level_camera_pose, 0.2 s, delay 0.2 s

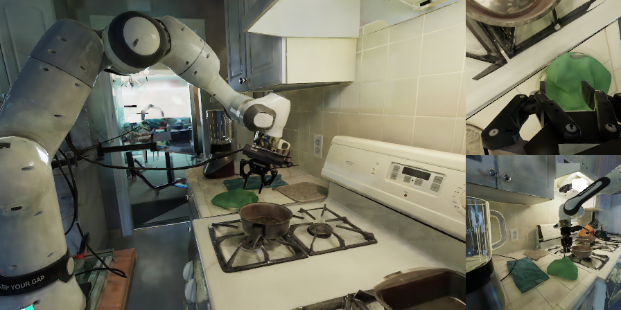R 57 319 872, -29 95 12, -93 -31 22, 50. Camera 402, -1 21 98, 100 5 0
R514580468471595512407469522050

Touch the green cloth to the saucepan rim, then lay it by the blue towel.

R514586469467594504406467510050
